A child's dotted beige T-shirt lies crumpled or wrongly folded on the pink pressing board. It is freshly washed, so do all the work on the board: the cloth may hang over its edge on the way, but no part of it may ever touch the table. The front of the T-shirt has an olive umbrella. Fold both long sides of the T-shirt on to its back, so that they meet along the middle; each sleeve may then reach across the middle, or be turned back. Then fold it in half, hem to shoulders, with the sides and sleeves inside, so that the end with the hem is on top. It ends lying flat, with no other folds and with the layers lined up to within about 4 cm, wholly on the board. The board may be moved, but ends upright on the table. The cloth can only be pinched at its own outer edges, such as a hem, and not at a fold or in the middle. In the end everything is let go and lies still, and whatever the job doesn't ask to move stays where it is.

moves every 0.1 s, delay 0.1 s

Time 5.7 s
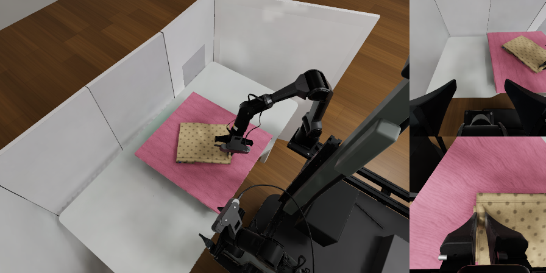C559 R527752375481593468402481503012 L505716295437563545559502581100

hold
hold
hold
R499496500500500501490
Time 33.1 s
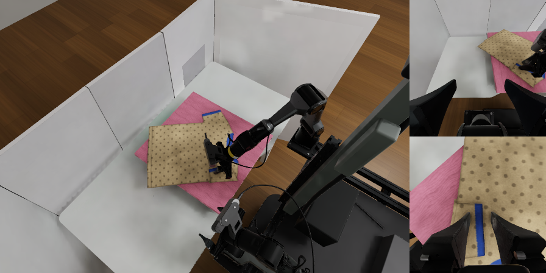C559 R510752359456589489478501598030 L505716295437563545559502581100

R501507500501500499463
R501507500500500499479
R501507500500500499490
R501506500500500499490
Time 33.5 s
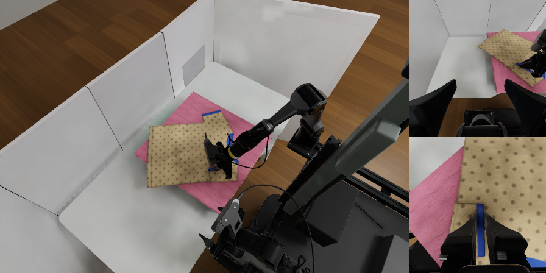C559 R510752359455589489478501598011 L505716295437563545559502581100

R501506500500500499490
R501506500
R501505500
R501505500
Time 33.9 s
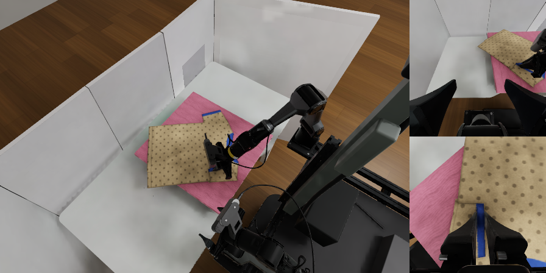C559 R510752359455589489478501598011 L505716295437563545559502581100

R501504501
R502504501
R502504500
R502504500
R502504501
R502499501
R502494500
R502479497502500499490
R501465496
R501446495
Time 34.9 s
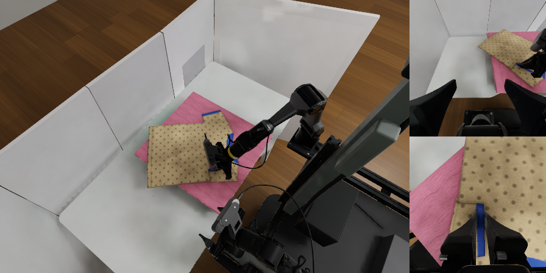C559 R511751358457590491478499598011 L505716295437563545559502581100

R499430494501500502490
R499420501501500503490
R500419509502500503490
R501422521501499504490
